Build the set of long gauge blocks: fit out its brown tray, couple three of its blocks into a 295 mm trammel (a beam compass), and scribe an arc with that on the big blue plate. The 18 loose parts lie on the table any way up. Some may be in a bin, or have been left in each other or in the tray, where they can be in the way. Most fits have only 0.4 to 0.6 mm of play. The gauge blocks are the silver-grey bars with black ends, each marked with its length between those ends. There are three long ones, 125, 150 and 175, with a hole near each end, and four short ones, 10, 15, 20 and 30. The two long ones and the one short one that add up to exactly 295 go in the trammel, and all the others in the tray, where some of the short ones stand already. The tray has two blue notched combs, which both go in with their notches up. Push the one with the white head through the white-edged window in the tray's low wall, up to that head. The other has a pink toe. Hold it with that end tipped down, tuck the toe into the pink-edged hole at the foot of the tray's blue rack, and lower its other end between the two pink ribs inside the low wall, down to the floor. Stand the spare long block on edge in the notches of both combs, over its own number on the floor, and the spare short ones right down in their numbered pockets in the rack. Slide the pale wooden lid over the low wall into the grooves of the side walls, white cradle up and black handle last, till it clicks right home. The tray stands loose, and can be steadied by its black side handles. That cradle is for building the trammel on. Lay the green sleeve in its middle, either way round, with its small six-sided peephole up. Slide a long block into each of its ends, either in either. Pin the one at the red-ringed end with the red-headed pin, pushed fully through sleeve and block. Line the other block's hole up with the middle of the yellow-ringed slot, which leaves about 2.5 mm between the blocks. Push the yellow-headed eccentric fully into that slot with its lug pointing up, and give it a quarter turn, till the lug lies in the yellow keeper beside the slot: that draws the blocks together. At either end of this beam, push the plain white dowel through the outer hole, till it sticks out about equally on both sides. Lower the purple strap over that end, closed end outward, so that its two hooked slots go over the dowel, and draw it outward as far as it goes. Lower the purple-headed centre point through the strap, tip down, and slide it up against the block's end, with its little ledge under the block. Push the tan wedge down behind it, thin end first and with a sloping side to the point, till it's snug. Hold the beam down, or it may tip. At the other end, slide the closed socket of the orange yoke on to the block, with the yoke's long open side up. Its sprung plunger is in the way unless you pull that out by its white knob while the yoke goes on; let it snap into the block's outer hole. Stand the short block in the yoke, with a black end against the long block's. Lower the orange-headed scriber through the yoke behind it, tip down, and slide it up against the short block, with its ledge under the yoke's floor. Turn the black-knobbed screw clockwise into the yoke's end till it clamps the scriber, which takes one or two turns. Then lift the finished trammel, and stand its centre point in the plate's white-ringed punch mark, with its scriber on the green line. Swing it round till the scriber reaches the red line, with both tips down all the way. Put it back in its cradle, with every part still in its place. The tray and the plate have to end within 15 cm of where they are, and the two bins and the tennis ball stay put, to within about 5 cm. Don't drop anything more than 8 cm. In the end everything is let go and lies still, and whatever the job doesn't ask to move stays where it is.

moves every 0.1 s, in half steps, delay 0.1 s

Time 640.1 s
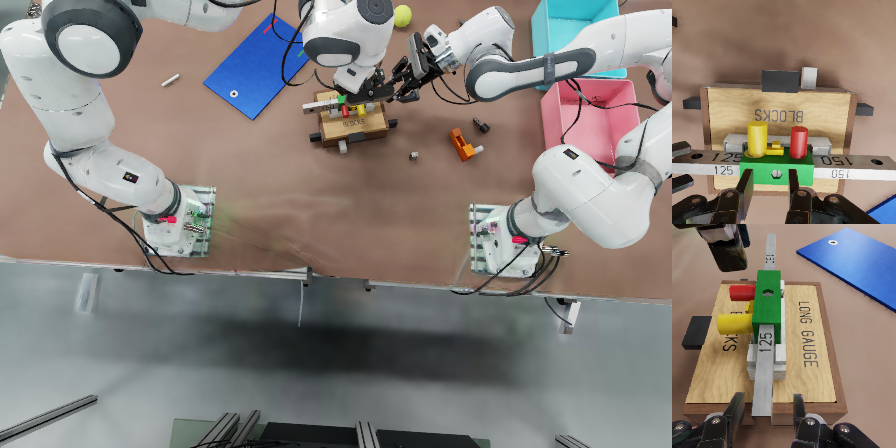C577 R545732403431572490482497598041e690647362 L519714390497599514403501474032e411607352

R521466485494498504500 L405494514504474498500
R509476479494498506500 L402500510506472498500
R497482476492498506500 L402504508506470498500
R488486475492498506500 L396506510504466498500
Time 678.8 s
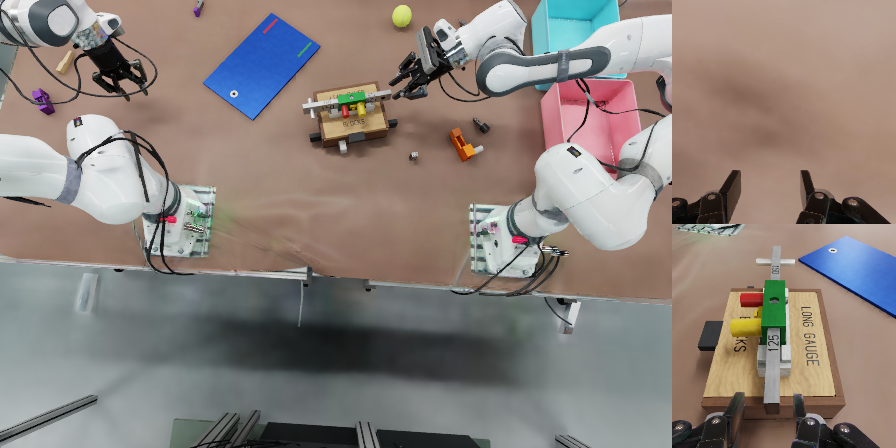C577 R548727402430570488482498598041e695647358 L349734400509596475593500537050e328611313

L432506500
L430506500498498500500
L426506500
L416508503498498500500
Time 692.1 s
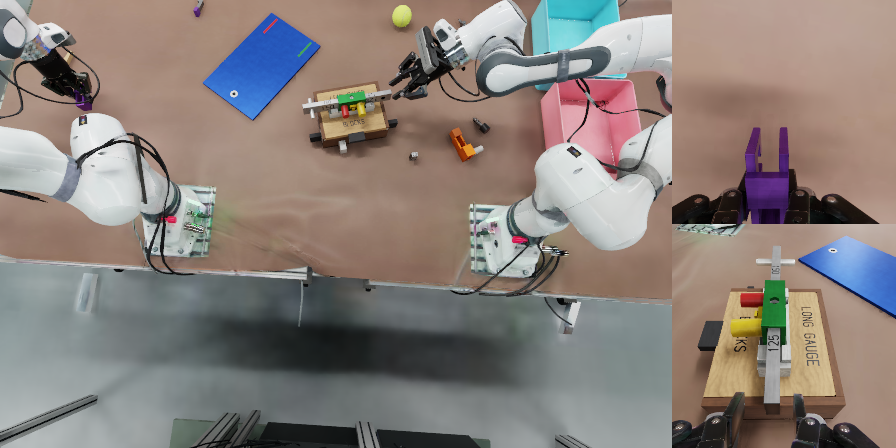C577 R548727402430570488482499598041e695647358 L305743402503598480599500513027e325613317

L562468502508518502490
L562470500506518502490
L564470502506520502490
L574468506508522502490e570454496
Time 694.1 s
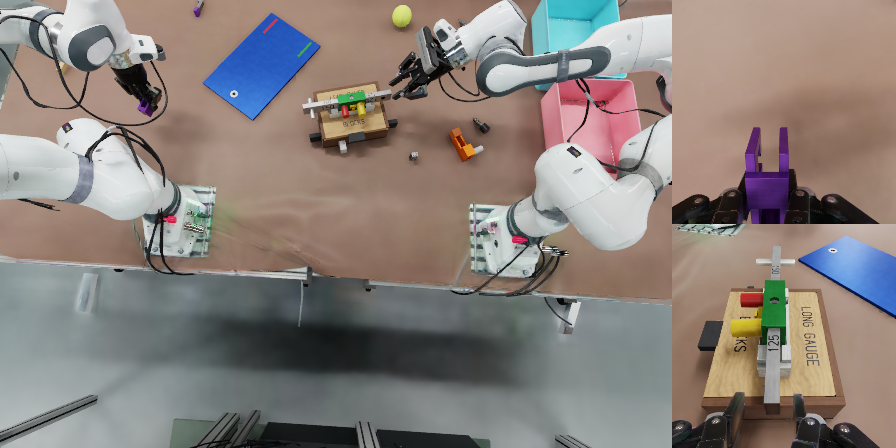C577 R548727402430570488482499598041e695647358 L361736393487598485592506462027e344600310

L582456535512514495490
L584454535512516495490
L588454535512516497490
L600452532512518497490
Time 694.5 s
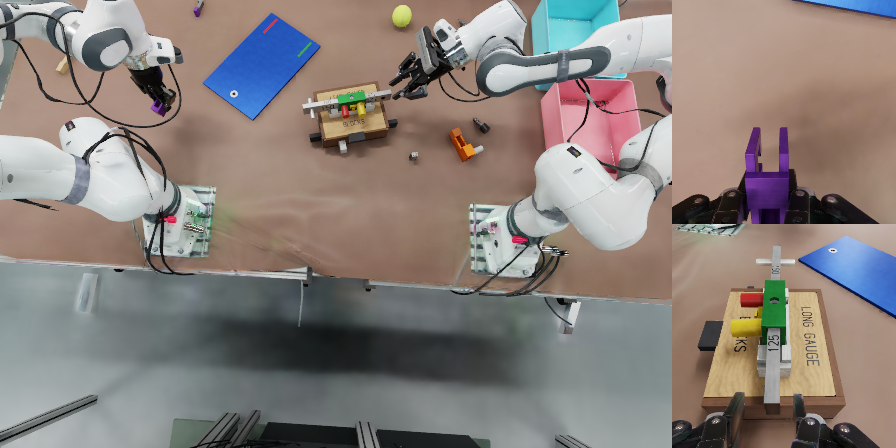C577 R548727402430570488482499598041e695647358 L373734392485598487588507453027e342601311

L588454533510514495490e473514516
L594454530508514496490e475512524
L600454528508514494490
L610450529508516494490
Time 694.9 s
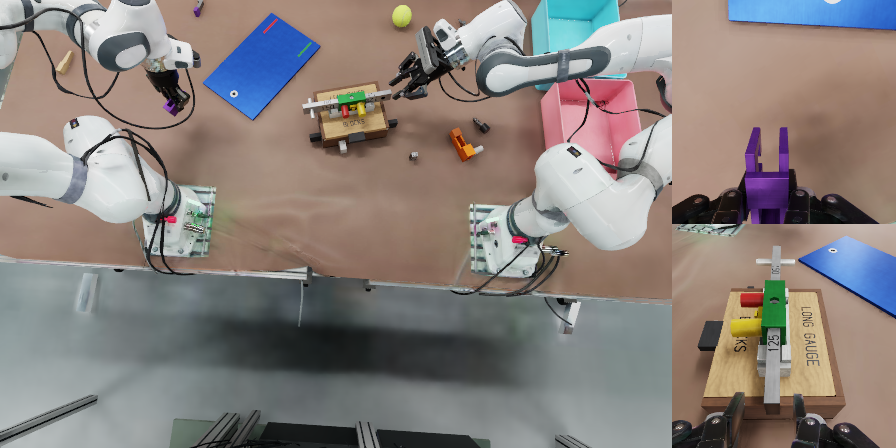C577 R548727402430570488482499598041e695647358 L383733392481598491582510444027e342601314

L596450530508512492490
L600448528506512494490
L604448530504514494490
L614446531504516496490e515496551
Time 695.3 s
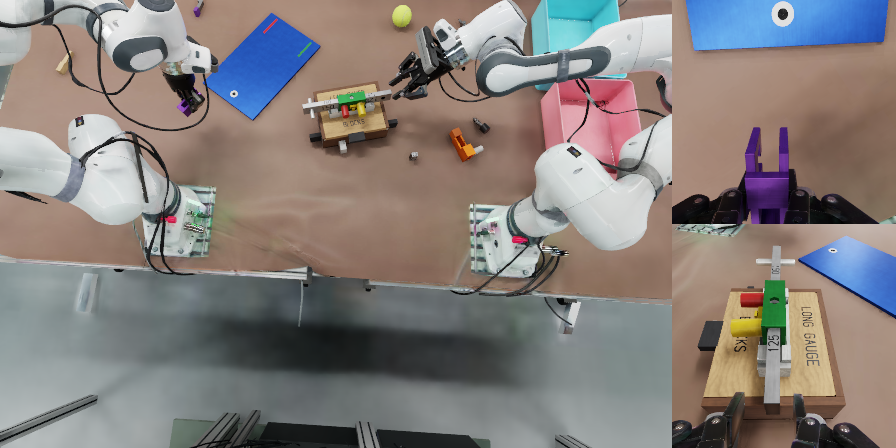C577 R548727402430570488482499598041e695647358 L395731390480598494576511436027e343600319

L598448536504512496490e517496547
L602448536504512498490
L606450536504514498490
L612452535502516500490
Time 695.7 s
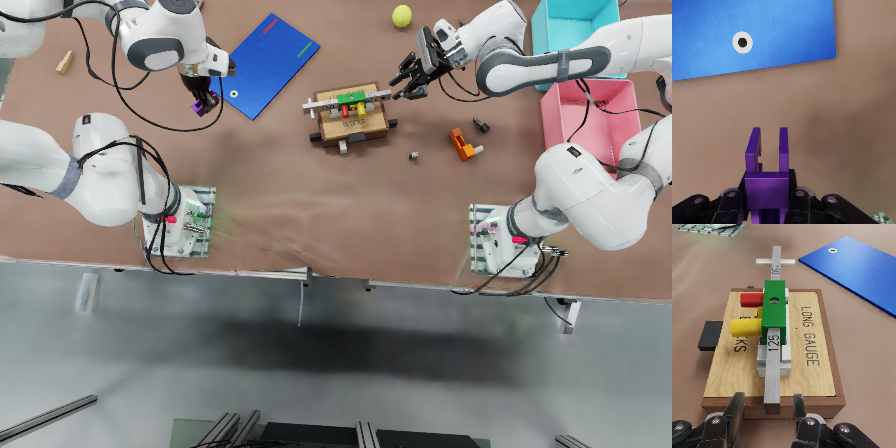C577 R548727402430570488482499598041e695647358 L407729389479598496569511429027e345600324

L598454538504512500490
L602454538504514502490
L608452538502516502490
L622450535502518502490
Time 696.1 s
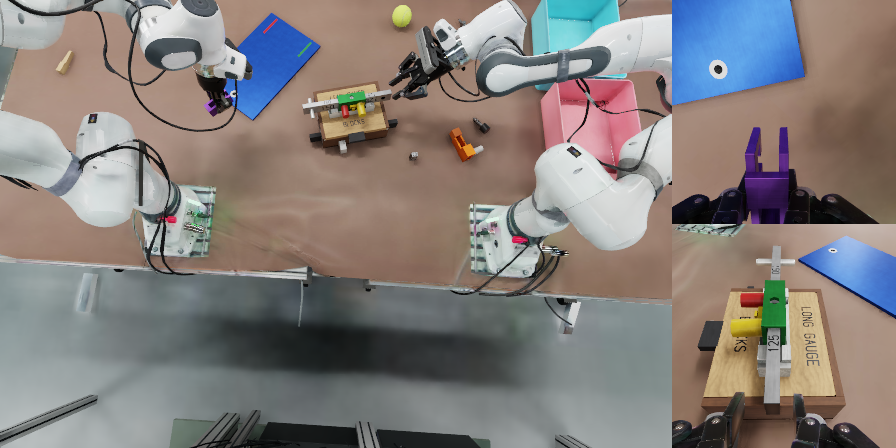C577 R548727402430570488482499598041e695647358 L417727388477597497563512423027e351598329

L608454536502516500490
L612452535502520502490e588484527
L616452535500522502490e594484522
L628450530500524500490
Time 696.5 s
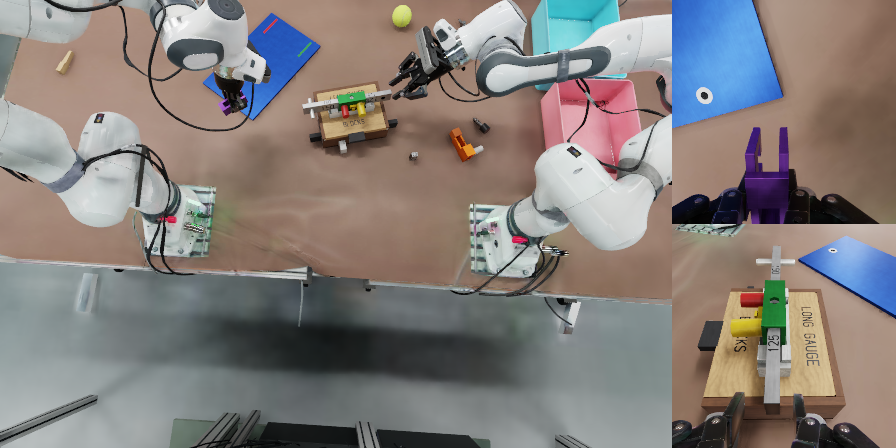C577 R548727402430570488482499598041e695647358 L429726388474597500556515418027e362595333

L614452533500518498490
L616452533500518500490
L620452531498520500490
L630450528498522500490
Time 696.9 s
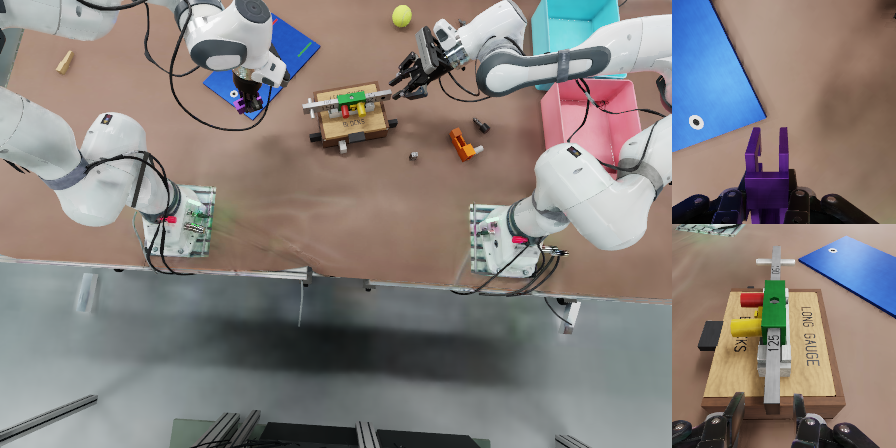C577 R548727402430570488482499598041e695647358 L440724387472596501547515413027e373594334

L616452529500520500490
L622452529500520500490
L628452526500522500490
L638448524498524500490
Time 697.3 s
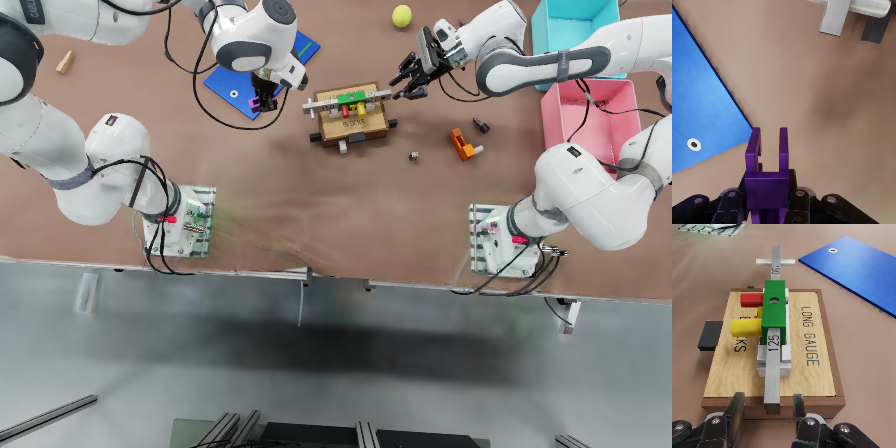C577 R548727402430570488482499598041e695647358 L451722387469595502539515409027e386593331

L622450525500520500490
L624452523502520500490
L621456519500520498490
L621458515498520498490
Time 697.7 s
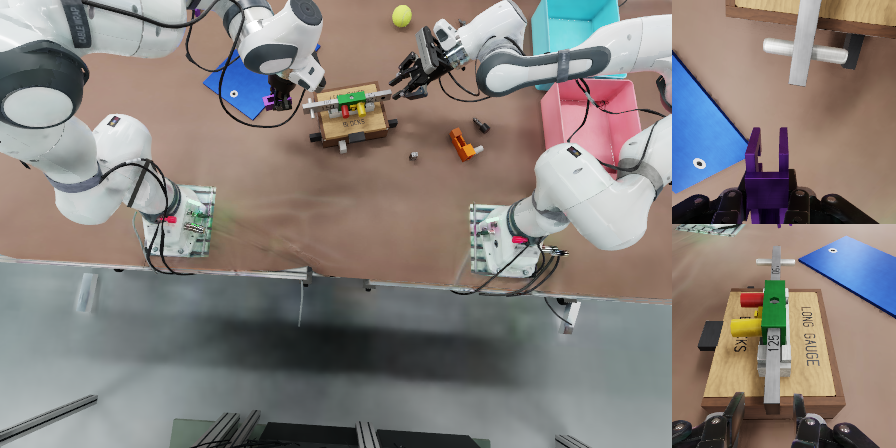C577 R548727402430570488482499598041e695647358 L462721387467594504530515406027e400595325

L615458513498518496490e589528453
L601458514500516496490
L591466515500512494490
L581470513500510492490
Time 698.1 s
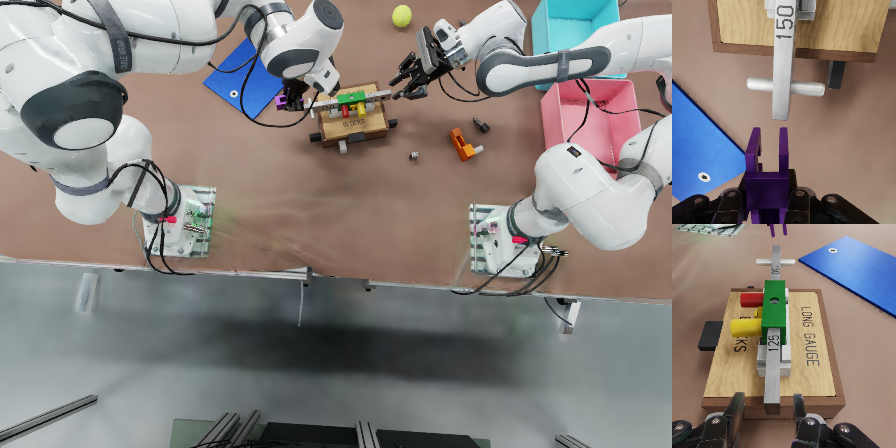C577 R548727402430570488482499598041e695647358 L470721387464593506524515404027e411598320

L577472509499510490490
L575472510499510490490
L577474507497510488490
L579474507497508488490
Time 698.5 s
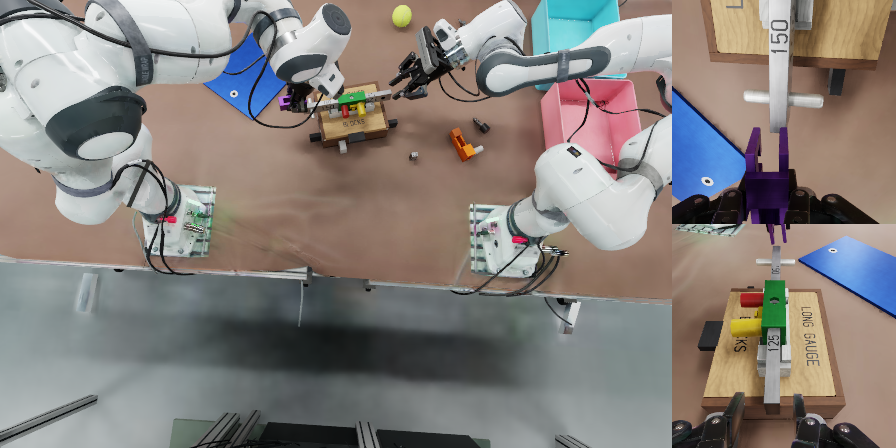C577 R548727402430570488482499598041e695647358 L471723388462592507521516404027e416600318

L579476507497508488490
L577472511499508488490
L573470512499508486490
L571466512499506486490
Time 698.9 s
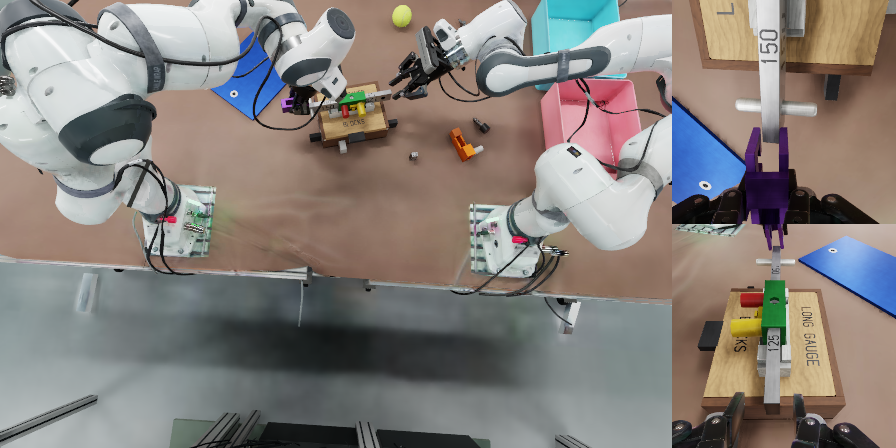C577 R548727402430570488482499598041e695647358 L473724387461592506520515403027e419601317

L569462512499506486490
L569462512499506484490
L569462510499506484490
L563464512499506486490
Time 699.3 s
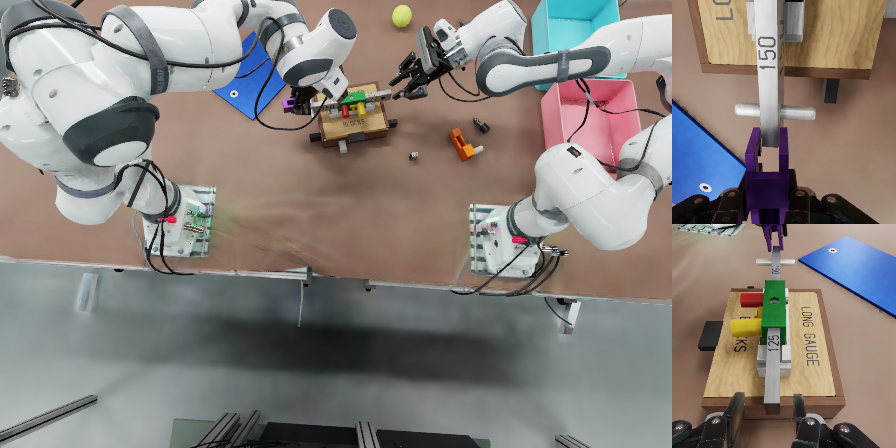C577 R548727402430570488482499598041e695647358 L475724387463592506520515403027e420601317

L547470511501504490490
L529480508
L510490505
hold
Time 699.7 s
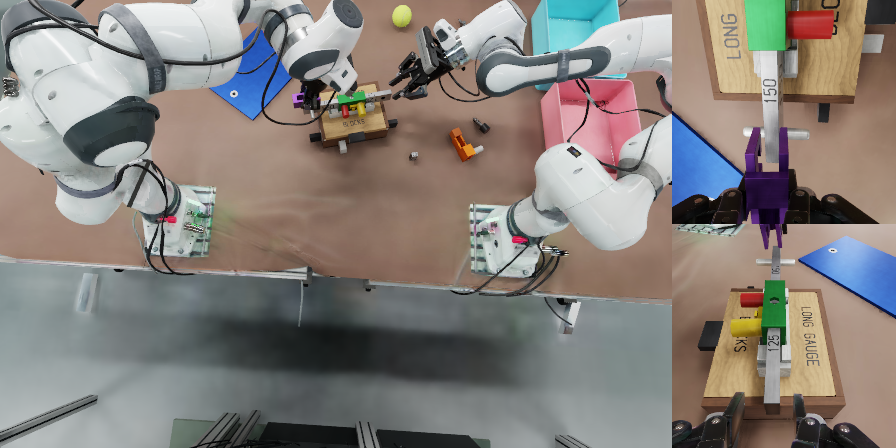C577 R548727402430570488482499598041e695647358 L482720388468594507518514403027e420602317

L494502498
L494502498
L496500496
L496500494
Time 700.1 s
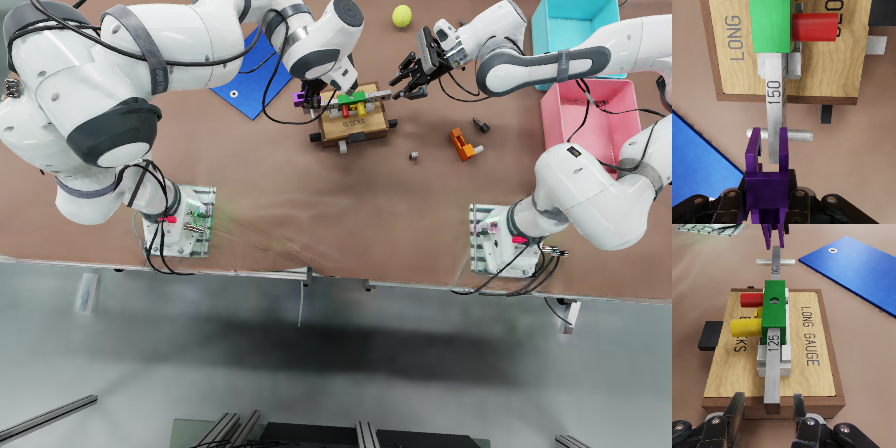C577 R548727402430570488482499598041e695647358 L482720389468594508519514403027e420602317

L498498494
L498498496
L500500496
hold
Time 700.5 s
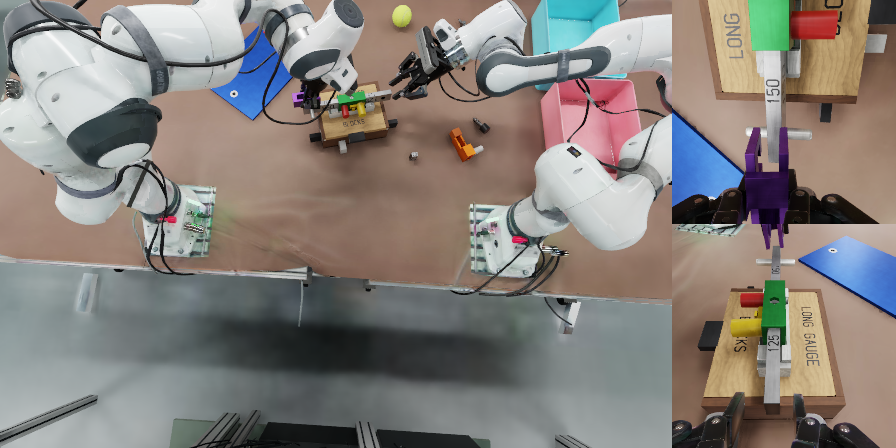C577 R548727402430570488482499598041e695647358 L482720389467594508518514403027e420602316

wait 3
L496506498
L496512498500498502490
L496518498
L494524498500498504490
L496526500
L498528500
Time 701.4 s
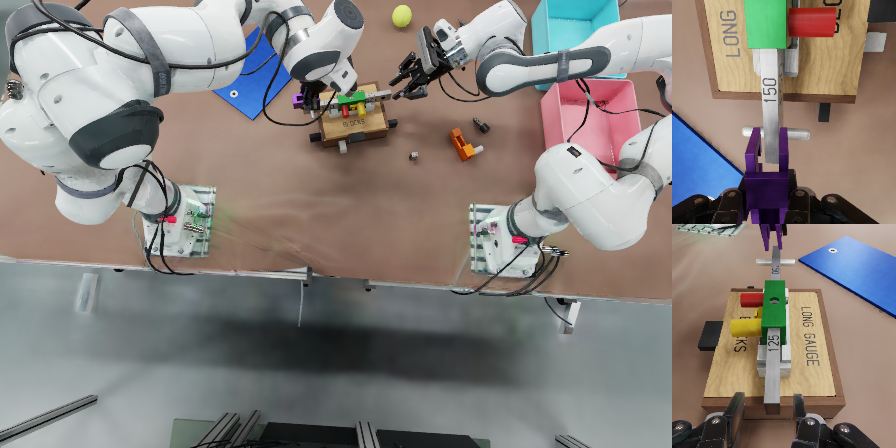C577 R548727402430570488482499598041e695647358 L481721388467594507519514403027e421602316

L500522502
L502516502
L502512504
L504510504
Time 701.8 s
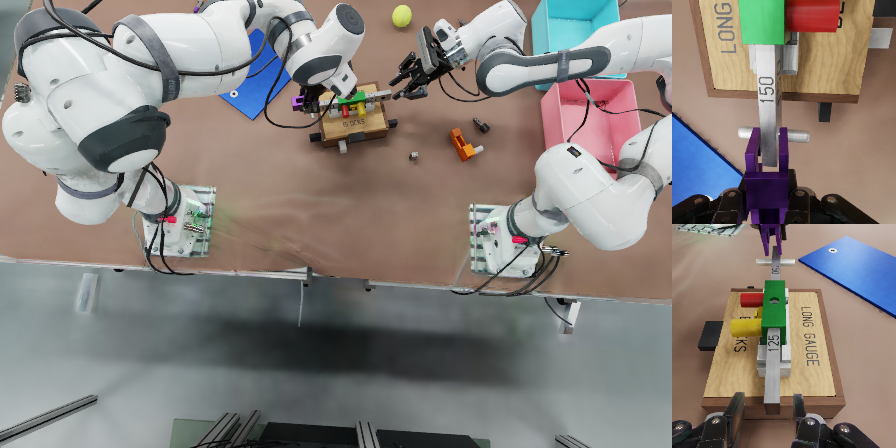C577 R548727402430570488482499598041e695647358 L481723388465593507519514403027e423603315

L504508504
L504508504
L504508504
L502508504
L500506504
L498504504
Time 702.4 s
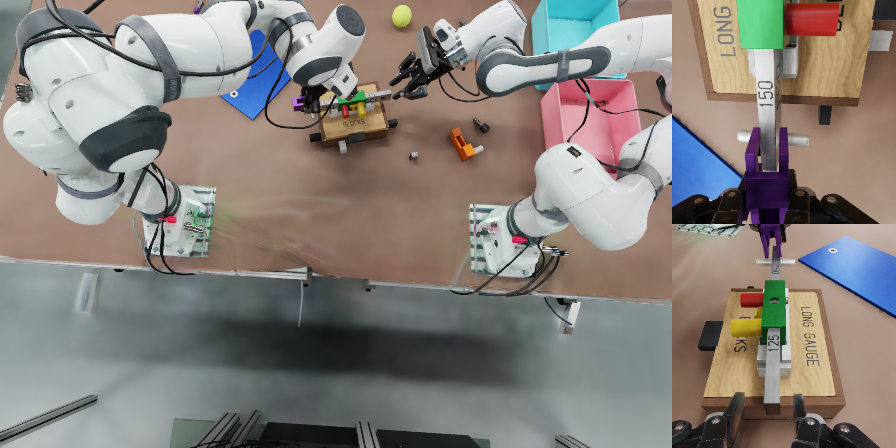C577 R548727402430570488482499598041e695647358 L481724388465594507519515403027e423604315

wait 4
L500500498
L500502498
L500504498
L500504498
L500506500
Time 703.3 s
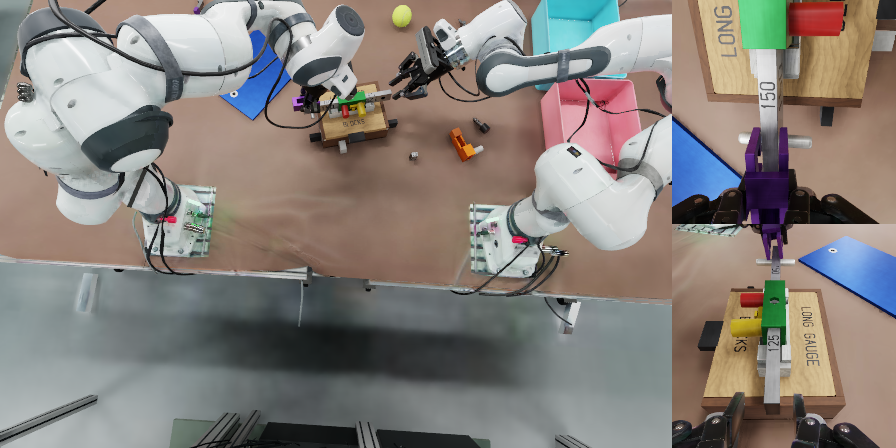C577 R548727402430570488482499598041e695647358 L481725388466594507519514403027e423604316

L500506500
L500506502
L500506502
L500506502
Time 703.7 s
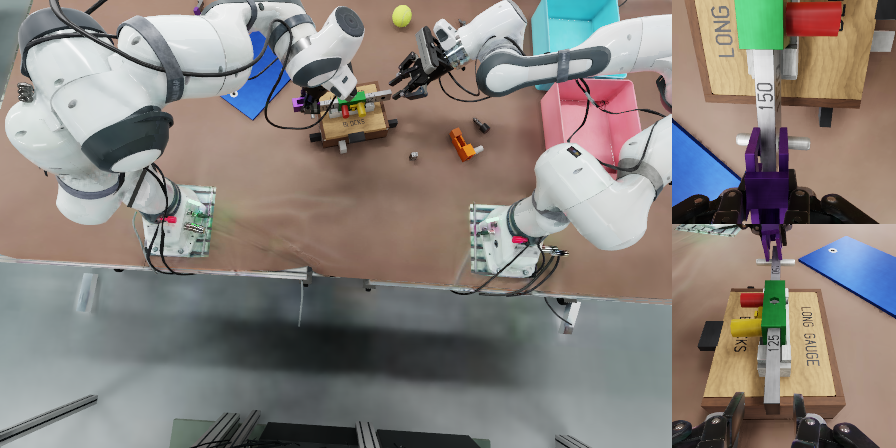C577 R548727402430570488482499598041e695647358 L481725388466594507519514403027e424604316

L500508502
L500506502
L500506502
L500506502
L500506502
L500506502
L500506502
L500506502
L500506502
L500506502
L500506502
L500506502
L500506502
L500504502
L500504502
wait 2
L500504502498500500490
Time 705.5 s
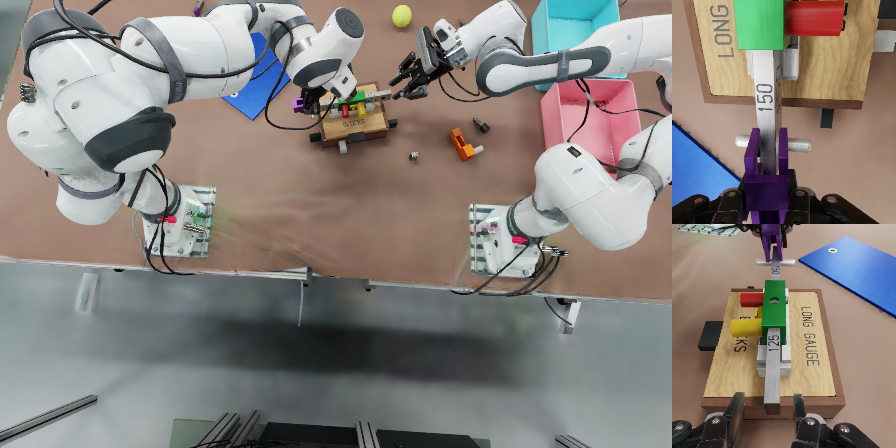C577 R548727402430570488482499598041e695647358 L481726388466594507519514403027e424604316

L500504502494500498490
L500506502492500496490
L500506502490500495490
L502506502490500495490
L502506502488500495490
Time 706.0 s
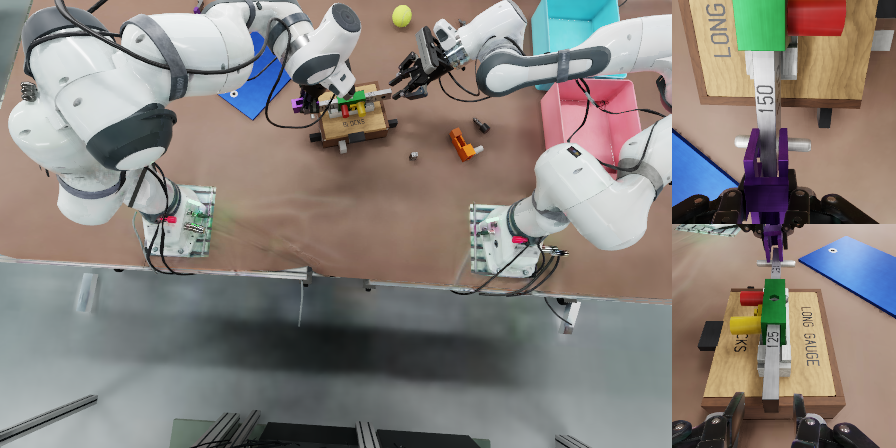C577 R548727402430570488482499598041e695647358 L481727389467595503519510402027e424604317

L504504502488500495490
L504504502488500495490
L506500502492500496490
L508496502
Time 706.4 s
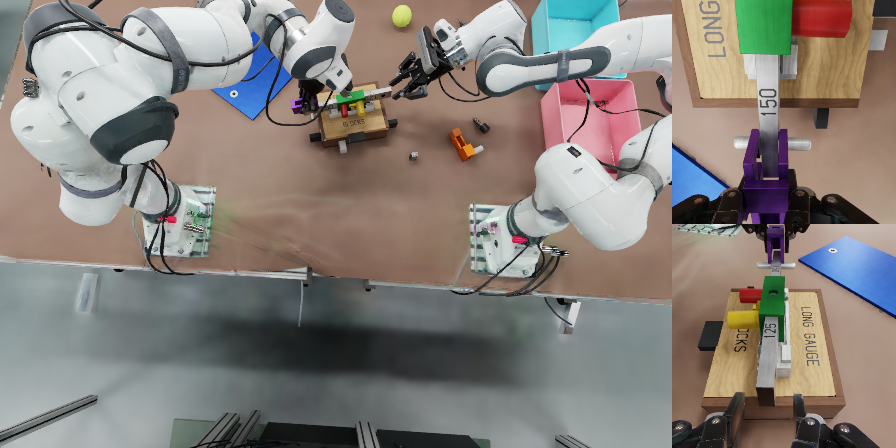C577 R548727402430570488482499598041e695647358 L480729389470595497520503402027e425605319

L508488500
L508482500
L506480500
L502482498
